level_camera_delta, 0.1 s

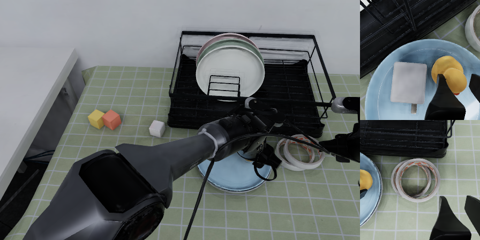R 327 512 357, 2 86 51, 100 1 -5, 29. L 150 570 396, 25 89 38, 74 7 -66, 37. Camera 615, -3 75 66, 100 4 0

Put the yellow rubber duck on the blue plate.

R500500500500500500501 L496487505501499499501
